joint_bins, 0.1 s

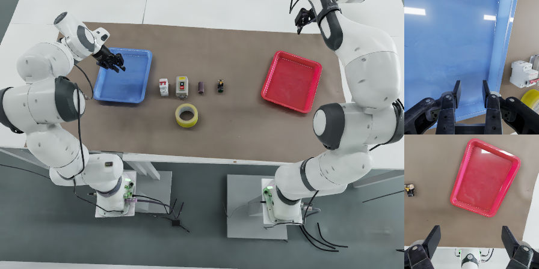R joints 0 0 -1 -86 -1 85 -1, 547 -411 386, -3 -1 -100, 2 -100 1, 88. L joints 4 4 1 -124 -27 122 22, 535 416 106, 0 -38 -93, 3 -93 38, 36. Camera -183 -6 1142, 35 0 -94, 4 -100 2

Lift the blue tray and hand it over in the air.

128 128 128 128 128 128 128 253 132 131 130 132 126 124 134 101
